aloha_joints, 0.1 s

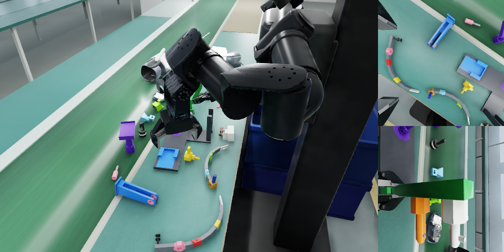R joints 40 -7 4 -125 -3 22 -3, 336 -200 94, 87 9 -49, 10 -100 0, 12. L joints 51 80 47 -149 35 86 -48, 259 370 263, 6 -9 -99, -82 -58 0, 107. Camera 52 989 788, 21 -79 -57, -97 -26 0
[0.889, 1.403, 0.829, -2.600, 0.612, 1.493, -0.838, 1.00, 0.693, -0.118, 0.076, -2.180, -0.057, 0.392, -0.046, 0.11]

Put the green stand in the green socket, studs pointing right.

[0.889, 1.403, 0.829, -2.600, 0.612, 1.493, -0.838, 1.00, 0.679, -0.199, 0.111, -2.153, -0.134, 0.365, -0.121, 0.00]
